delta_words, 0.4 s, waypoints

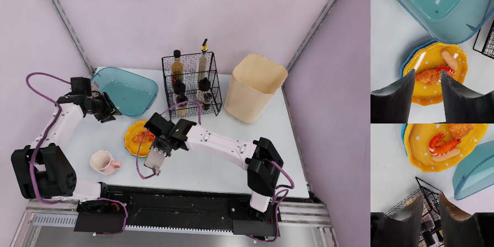R -78 720 369, -37 88 29, -85 -45 27, 19. L -286 718 470, 22 81 54, 82 -46 35, 32. Camera 864, 2 86 51, 100 -2 0

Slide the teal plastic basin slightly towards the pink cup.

R open 1 L left 12 down 16 away 30 tipnear 16 ccw 24 tipright 7 open 10
